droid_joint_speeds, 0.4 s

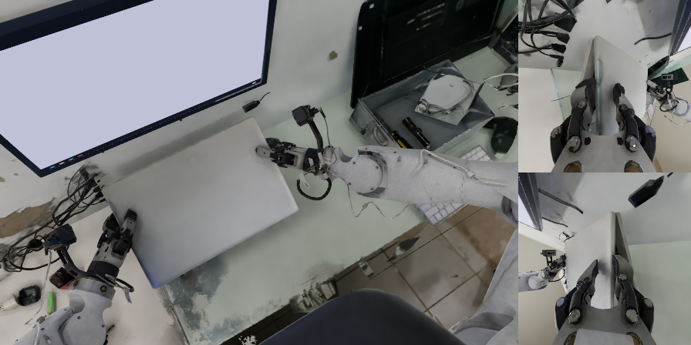R joints 22 -26 -44 -99 42 -18 -10, 553 -207 172, 76 62 -19, 34 -62 -71, 23. L joints -32 -55 68 -101 -57 -28 36, 554 134 171, 76 -62 -19, -34 -62 70, 27. Camera 189 12 914, 38 -22 -90, -50 -86 0

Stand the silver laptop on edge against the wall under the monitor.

[0.00, 0.00, 0.01, 0.01, 0.00, 0.00, 0.01, 1.00, 0.01, 0.00, 0.00, 0.00, 0.01, 0.00, 0.02, 1.00]
